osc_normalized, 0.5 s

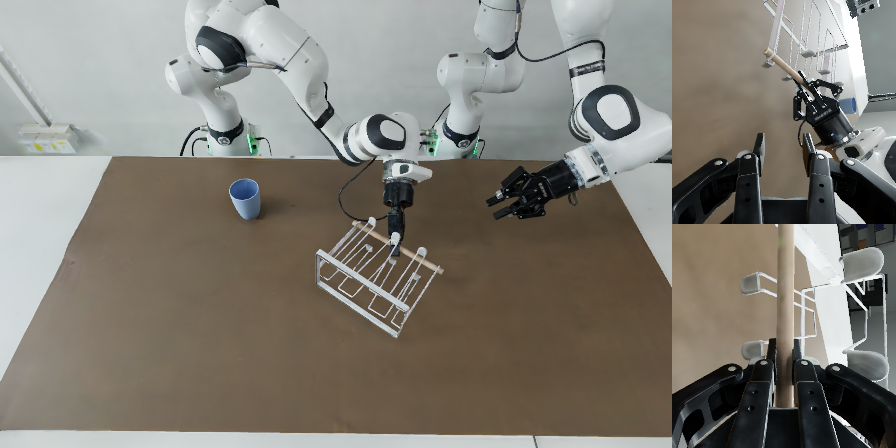R 560 113 99, 90 -8 -44, 39 -30 87, 14. L 506 334 201, 11 -81 -58, -26 -58 77, 39. Camera 1051 -44 883, -59 1 -81, 0 100 2

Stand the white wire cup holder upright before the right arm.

[0.157, -0.504, 0.234, 0.134, 0.453, 0.151, 1.00, 0.001, -0.002, 0.001, 0.000, 0.000, 0.000, 0.10]
